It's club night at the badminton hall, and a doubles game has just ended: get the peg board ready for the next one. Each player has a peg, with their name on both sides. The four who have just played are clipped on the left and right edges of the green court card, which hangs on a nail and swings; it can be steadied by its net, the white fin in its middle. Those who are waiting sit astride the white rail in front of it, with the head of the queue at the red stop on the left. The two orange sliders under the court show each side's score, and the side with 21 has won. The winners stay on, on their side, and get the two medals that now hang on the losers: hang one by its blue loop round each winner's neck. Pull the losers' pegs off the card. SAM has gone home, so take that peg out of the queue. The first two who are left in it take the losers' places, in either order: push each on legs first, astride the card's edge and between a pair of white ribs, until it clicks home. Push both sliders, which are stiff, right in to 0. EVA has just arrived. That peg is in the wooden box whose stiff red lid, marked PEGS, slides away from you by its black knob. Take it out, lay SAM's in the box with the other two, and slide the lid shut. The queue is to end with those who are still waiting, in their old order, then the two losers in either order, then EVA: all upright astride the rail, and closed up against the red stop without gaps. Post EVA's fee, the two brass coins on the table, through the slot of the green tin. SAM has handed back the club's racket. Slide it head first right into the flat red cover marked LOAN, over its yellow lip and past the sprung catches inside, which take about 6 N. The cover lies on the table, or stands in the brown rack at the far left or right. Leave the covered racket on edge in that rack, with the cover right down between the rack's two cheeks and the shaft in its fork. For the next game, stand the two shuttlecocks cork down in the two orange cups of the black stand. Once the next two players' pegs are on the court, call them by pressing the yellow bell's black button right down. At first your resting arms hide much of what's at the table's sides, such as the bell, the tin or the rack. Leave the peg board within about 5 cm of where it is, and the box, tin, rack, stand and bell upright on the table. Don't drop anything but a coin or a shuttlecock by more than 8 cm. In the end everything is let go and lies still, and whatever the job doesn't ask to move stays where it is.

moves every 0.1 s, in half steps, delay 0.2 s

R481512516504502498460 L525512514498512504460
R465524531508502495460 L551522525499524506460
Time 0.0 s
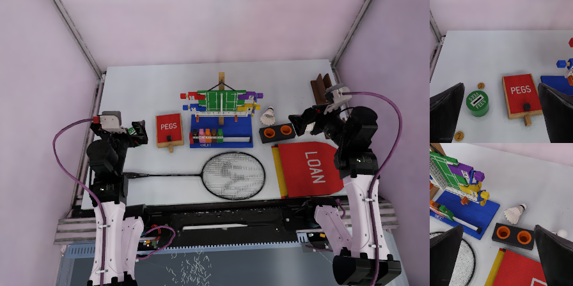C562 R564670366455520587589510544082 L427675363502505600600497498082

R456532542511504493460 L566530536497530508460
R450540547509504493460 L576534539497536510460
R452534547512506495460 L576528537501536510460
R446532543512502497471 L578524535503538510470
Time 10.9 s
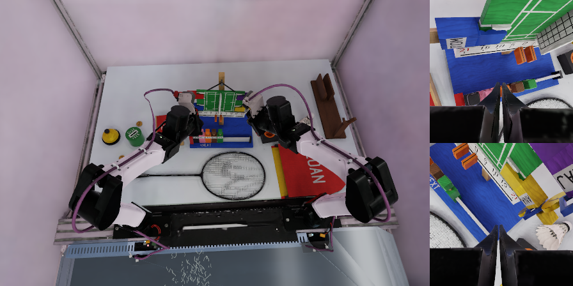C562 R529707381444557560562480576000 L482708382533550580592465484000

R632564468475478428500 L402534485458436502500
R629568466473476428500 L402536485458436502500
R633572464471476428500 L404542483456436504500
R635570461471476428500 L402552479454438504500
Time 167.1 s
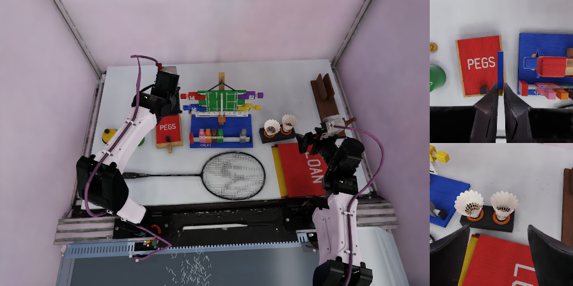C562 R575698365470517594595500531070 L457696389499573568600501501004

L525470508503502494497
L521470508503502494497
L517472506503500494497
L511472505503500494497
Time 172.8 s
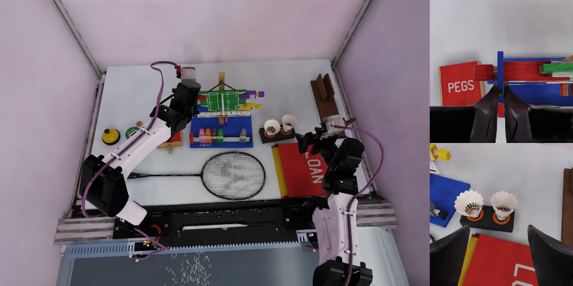C562 R575698365470517594595500531070 L472692393500548588600502498004

L490494501522498502497
L490498497520498500497
L487500495516498501497
L489498495512498501497
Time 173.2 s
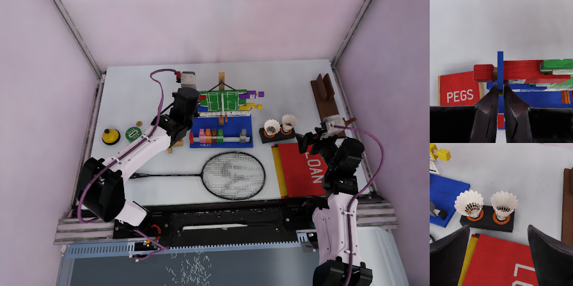C562 R575698365470517594595500531070 L472693394500541591600503498004

L487496495508498501497
L489496493506498501497
L489498493506498501497
L489498493
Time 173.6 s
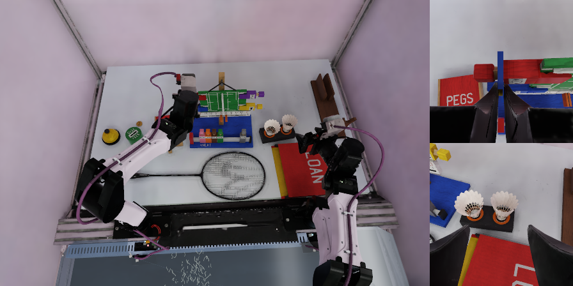C562 R575698365470517594595500531070 L472693394500538592600503498004

L489498493
L489498493
L491498495
L496502496
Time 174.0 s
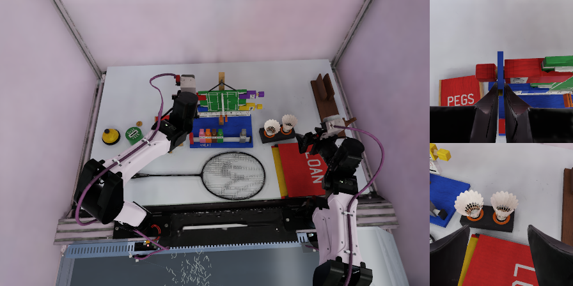C562 R575698365470517594595500531070 L471692394500536593600503499004

L498506498
L498508498
L498508498
L498508498
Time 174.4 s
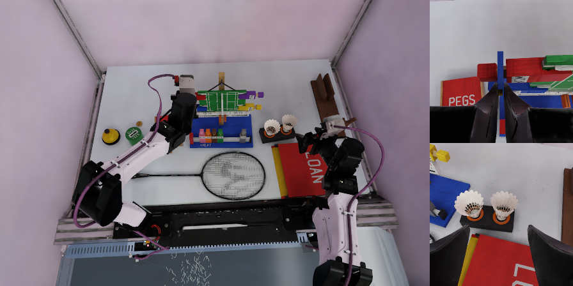C562 R575698365470517594595500531070 L470692393500535594600503499004

L498506498
L498506500
L498506500
L498506500
L498506500
R495492509499508516476 L498504500498500500523
R491482515501514532476 L498504500498500500523
R482476520500518546482 L500504500498500500520
R472474525501518556500 L502506498
R466480527498518560500 L502504498
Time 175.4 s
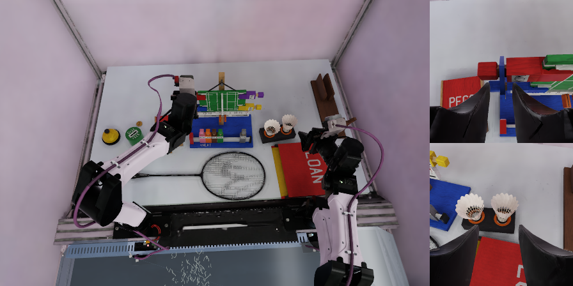C562 R574696366472514595596508527046 L470692393500535594600503499026

R466484527498518562500
R466482527498518564500 L496492476500498500500
R468478527500520564500 L494482452502494500500
R468474527500520566500 L500474434506492499500
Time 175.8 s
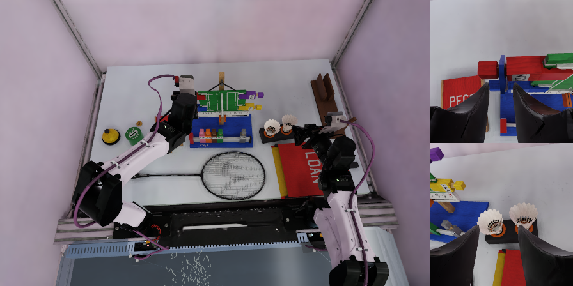C562 R568694369474509596592534522046 L470692393499536593600504499026

R468472527500520566500 L511464425514490499500
R470472525500520566500 L538464452527490487500
R470474525500520566500 L556474479536490481500
R472476523502518562500 L574488497542492474500
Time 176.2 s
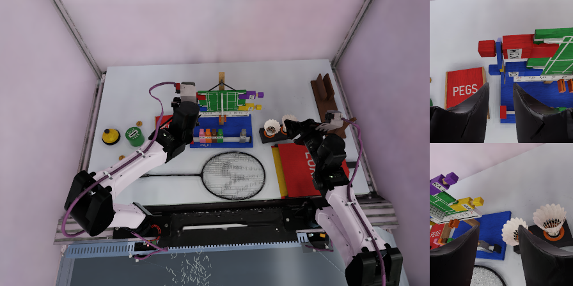C562 R561691372478505597579559515046 L473688382499531595600505500026

R474478521502518560500 L585488504546492472500
R481478516503516550500 L579486505542492472500
R481476514503514550500 L575490503538494478500
R481478514502514548500 L570496500533496485500
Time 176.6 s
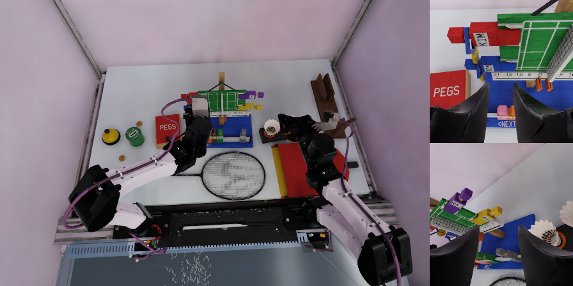C562 R555689376484502599561579508046 L486692381500515599600499500026

R481480514502512546500 L562504498527498489500
R477480514502512546500 L561522506520500496500
R477478514502512546500 L556532519516500499500
R477474512502512544500 L550532523514500501500
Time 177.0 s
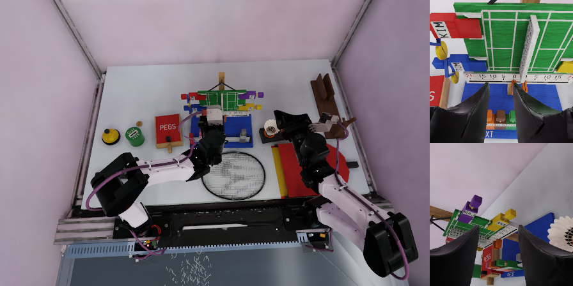C562 R552689378488502599547588504046 L495696380500506600600498500026

R473466515503512552500 L541512548512502497500
R472460519503514556500 L533480569513502491500
R477460516506512548500 L526454564513504485500
R467458517506510546500 L519454554513504487500
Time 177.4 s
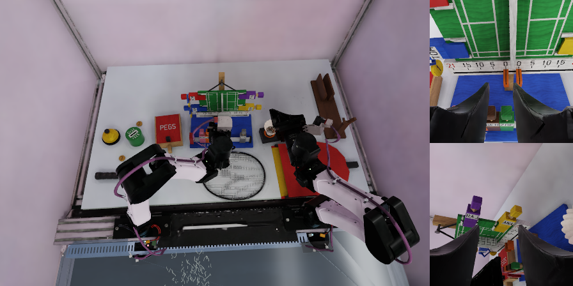C562 R547690379492503600530595499046 L499706384499505600600504501026

R463458515506508546500 L519470534509506491500
R459458514506504542500 L515470537509504491500
R472464521505504532500 L513470537509502489500
R488470525504506524500 L509470535507502489500
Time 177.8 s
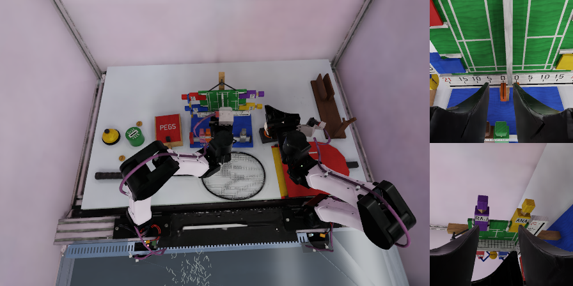C562 R541688382494503600511599498046 L501704387500503600600503500026

R495474529503506516500 L505470536507500489500
R496478526503504512500 L503472534507500489500
R496480524505502510500 L503472534507498489500
R498480524505502510500 L503470534507498489500
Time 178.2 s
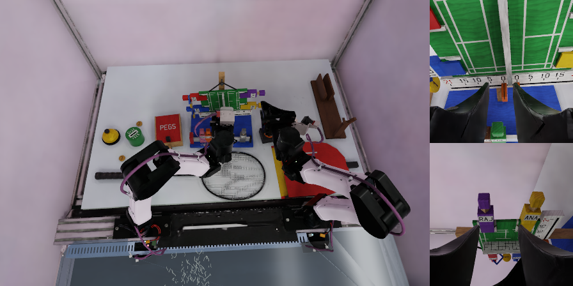C562 R539688385495503600505600497046 L502704387501503600600502499026

R498482524505502508500 L503470534507498489500
R494480523505502508500 L503472534507498489500
R496478516505500508500 L503470534507498489500
R495478513505500506500 L503472534507498489500
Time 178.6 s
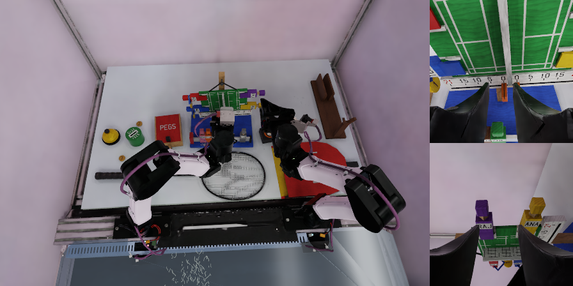C562 R539688388497503600504600497046 L502704387501503600600502499026

R499480508505500506500 L503472534507498489500
R497482506505500506500 L503470534507498489500
R497482506504500504500 L503470534507498489500
R497484506 L503470534507498489500
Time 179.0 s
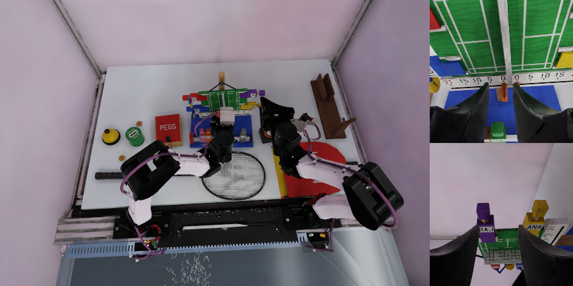C562 R539687389497503600503600497046 L502704387501503600600502499026

R496484504 L503472534507498489500
R498490502 L503472534507498489500
R500496502 L503470534507498489500
L503470534507498489500
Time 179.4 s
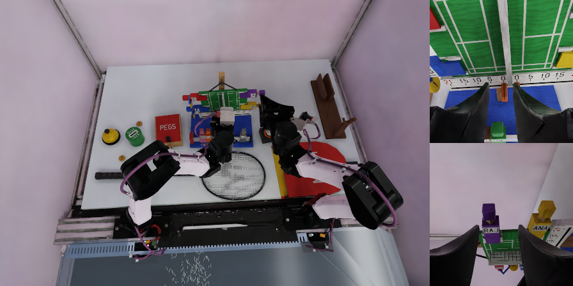C562 R539685389497501600501600499046 L502704387501503600600502499026

L503470534507498489500
L503472534507498489500
L503472534507498489500
L503470534507498489500
L500500500500500500500
hold
hold
hold
hold
R498502498
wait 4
L501500494500500500512
L504498484500502500512
L513484489503502486510
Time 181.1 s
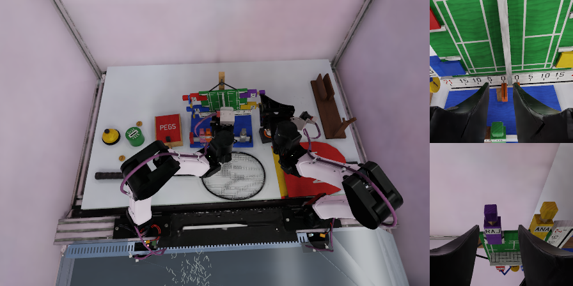C562 R539685389498501600501600499046 L502704387501503600600502499033

L521468492506500473500
L517466506506500473500
L517466514506500477500
L516466521506502481500
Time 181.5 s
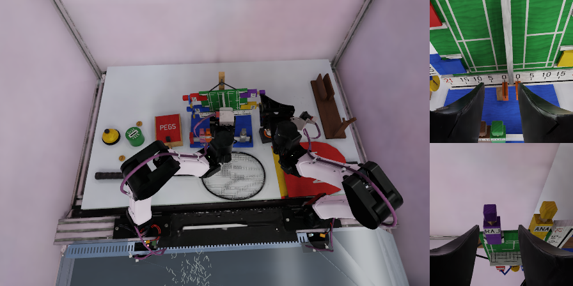C562 R539685389498501600501600499046 L501704387500503600600499500038

L518468518507502485500
L514474521505502487500
L518478520505502489500
L522480522503504490500
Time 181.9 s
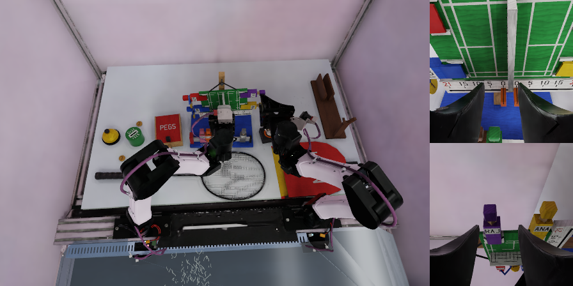C562 R539685389498501600501600499046 L501702389499502600600495501038

L522484524503504492500
L522488518503506494500
L521492512501506494500
L523494508501506494500
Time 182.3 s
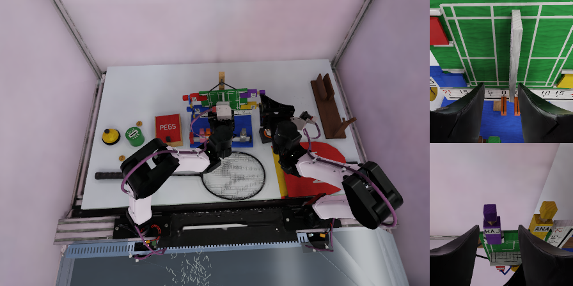C562 R539685389498501600501600499046 L501701392498501600600494502038

L523490506501506494500
L523490506501506494500
L523490506501506494500
L520492504502504496500
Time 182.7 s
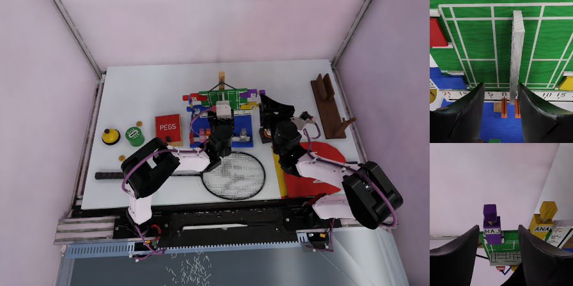C562 R539685389498501600501600499046 L501701392498501600600493502038

L512498501
L508502499
L504502498
hold
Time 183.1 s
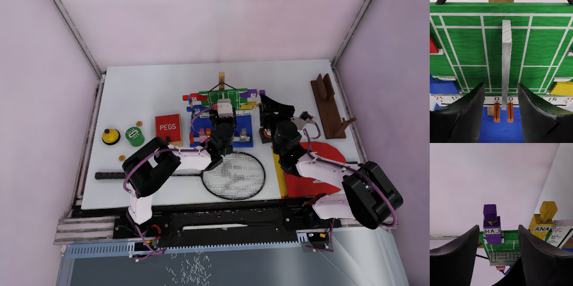C562 R539685389498501600501600499046 L503700393500500600600491500038

hold
hold
R499492506499496494500 L506498497500500500462
R499482510501494486500 L510498497500502500462
R498482520501496488500 L510498497500502500474
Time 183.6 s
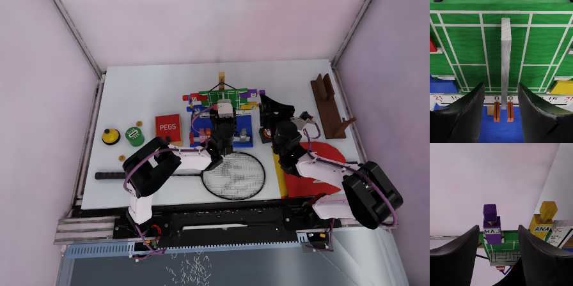C562 R539685389497501600501600499046 L503700393500500600600491500027

R499480528501496490500 L504500496500500498495
R497486528501498492500 L504500496500500500495
R496496522499498492500 L504500496500500500495
R496498518499498494500 L504500496
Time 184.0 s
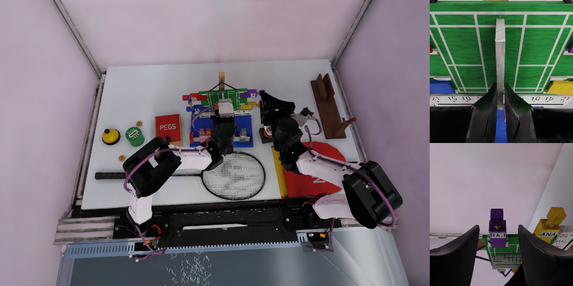C562 R539683392496500600504600500046 L504700393501500600600492499006

R498492518 L504500496
R500488522 L504500496
R500486524 L502500496
R500484522502500496500
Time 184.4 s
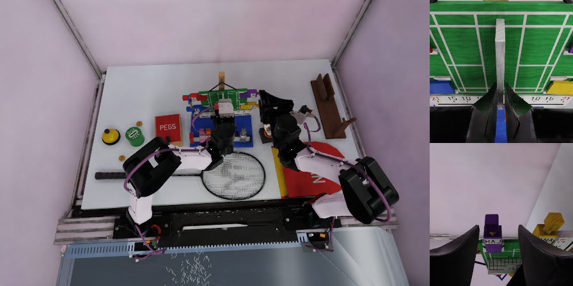C562 R538685395496502600506600498046 L504700393501500600600491499006

R499482516
R499482510
R501488506 L502500498
R501492506
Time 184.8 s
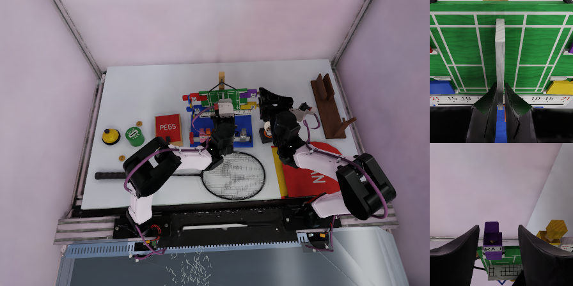C562 R538684397497501600505600499046 L504700393501500600600491499006

R501492506
R501492506
R500492504
R500496504
hold
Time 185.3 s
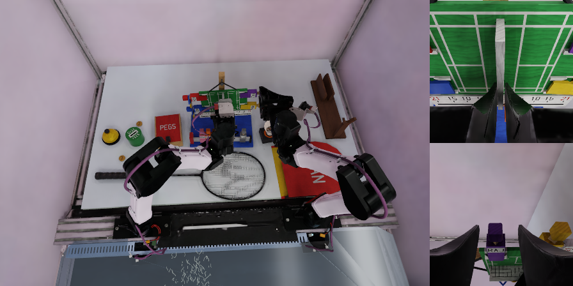C562 R538683397496501600506600500046 L504700393501500600600491499006

hold
hold
hold
hold
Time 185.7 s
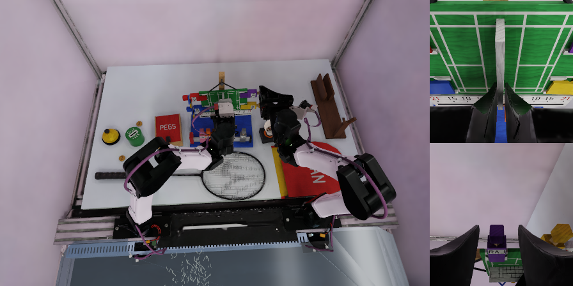C562 R538683397496501600508600499046 L504700393501500600600491499006

hold
hold
R500498498502500502460
R500498498502500502460
R500498498502500502465
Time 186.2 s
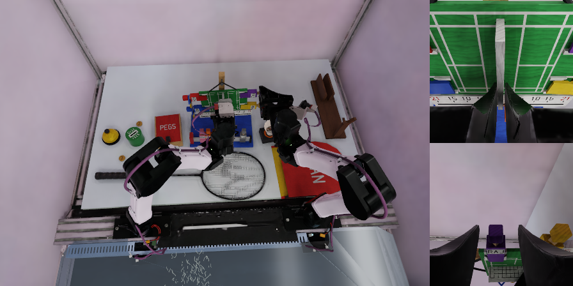C562 R538683397496502600508600499036 L504700393501500600600491499006

R500500500500500502485
R500500500500500502485
R500500500500500502485
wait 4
R512500499500498500490
R524502496500494500490
R540500496
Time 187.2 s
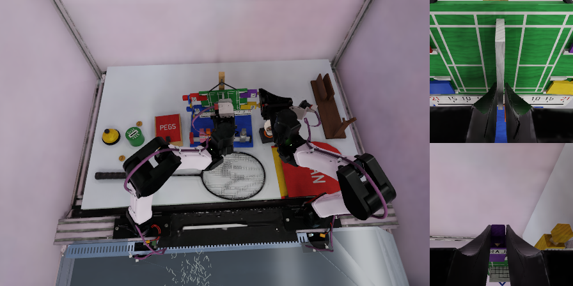C562 R538683398495501600507600499016 L504700393501500600600491499006

R554500493
R564500494
R558502495498506498490
R541504492
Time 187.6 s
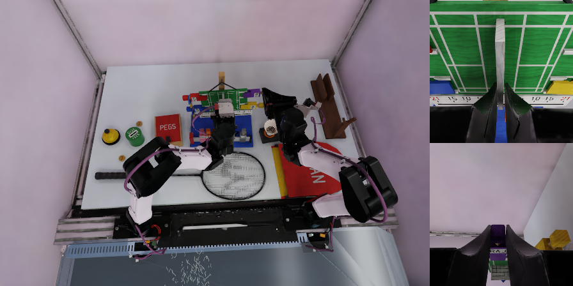C562 R546681398494500600506600501016 L504700393501500600600491499006

R521512490496498496490
R517516486494498497490
R515516485496498496490
R516514480
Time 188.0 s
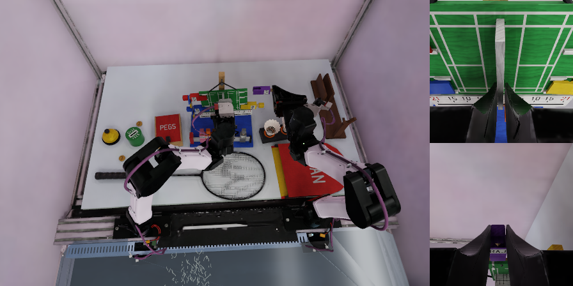C562 R550680398496499600506600501016 L504700393501500600600491499006

R518510480
R518510480
R513510485498500498490
R507514487
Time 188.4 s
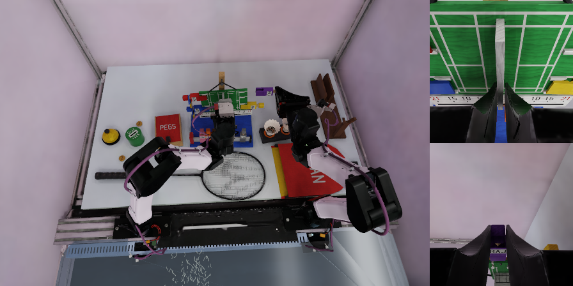C562 R553680397496499600506600501016 L504700393501500600600491499006

R501518490496500496490
R501516492
R501514492
R501514492
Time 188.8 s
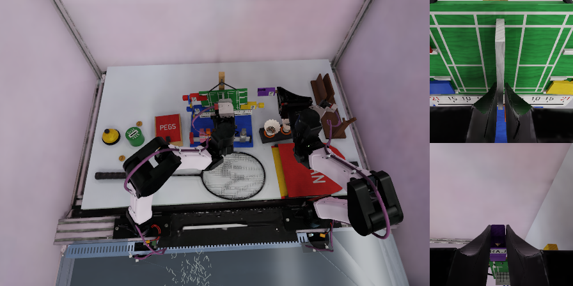C562 R554680396497499600506600501016 L504700393501500600600491499006

R501512492
R501506494
R500504496
R498502500
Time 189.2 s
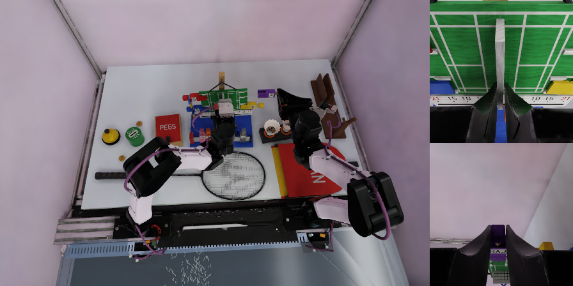C562 R554681395497500600506600500016 L504700393501500600600491499006

hold
hold
hold
R499510494497500484490 L502500498500500500540
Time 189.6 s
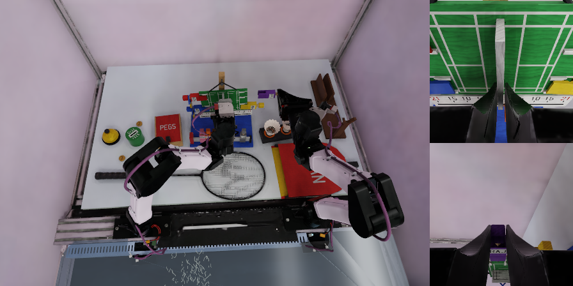C562 R554682395497500600507600500016 L504700393501500600600491499006

R499516486495500468490 L502500498500500500540
R498518474494500452490 L500500500500498500540
R497512464497500444490 L481500514500494500514
R492508461498502440490 L474500521500492500510
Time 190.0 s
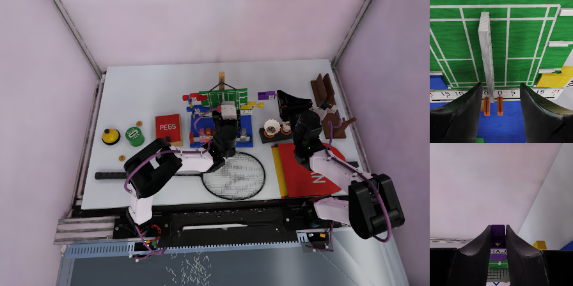C562 R554683394496502600517599498016 L509700390505500600600491495046

R493510463498504436490 L476500518500492498505
R489516469498508436490 L481500486500494500500
R487518471496510434490 L489500451500496500500
R478520478496512438490 L477518428490496497500
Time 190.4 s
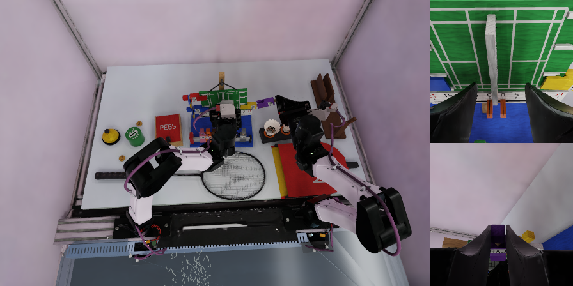C562 R551682388495502600543590501016 L505700392501500600600491499055

R472520482498512440490 L464530417479496494500
R477510490500512452490 L460522431479496490500
R470506499502510454490 L439522449473490486500
R460498502504510455490 L424538459467488489500
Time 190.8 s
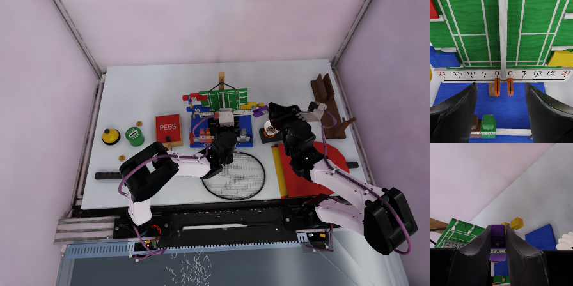C562 R545686383496505600567574499016 L502703383500507600600491501055

R456486504507508463490 L420548465465488495500
R446480503509508463490 L410548466461488492500
R444478503510508461490 L408548464457490488500
R454476504509508469490 L426546465461494490500
